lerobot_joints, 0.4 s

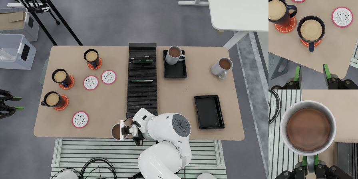R joints 42 -9 10 -143 43 149 -77, 301 28 107, -5 47 -88, 100 9 -1, 11. L joints -5 -21 35 -137 -15 118 101, 419 567 182, 18 -40 -90, -91 -42 0, 43. Camera 294 2 855, 29 2 -96, 1 -100 -2
{"right_j1.pos": 42.0, "right_j2.pos": -8.8, "right_j3.pos": 10.0, "right_j4.pos": -143.4, "right_j5.pos": 43.0, "right_j6.pos": 149.0, "right_j7.pos": -76.5, "right_grip.pos": 13, "left_j1.pos": -4.7, "left_j2.pos": -20.9, "left_j3.pos": 34.6, "left_j4.pos": -136.6, "left_j5.pos": -14.7, "left_j6.pos": 117.7, "left_j7.pos": 100.9, "left_grip.pos": 52}

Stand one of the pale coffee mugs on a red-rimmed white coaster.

{"right_j1.pos": 44.4, "right_j2.pos": 8.5, "right_j3.pos": 11.5, "right_j4.pos": -126.2, "right_j5.pos": 25.8, "right_j6.pos": 158.8, "right_j7.pos": -44.0, "right_grip.pos": 1, "left_j1.pos": -4.7, "left_j2.pos": -20.9, "left_j3.pos": 34.6, "left_j4.pos": -136.6, "left_j5.pos": -14.7, "left_j6.pos": 117.7, "left_j7.pos": 100.9, "left_grip.pos": 52}
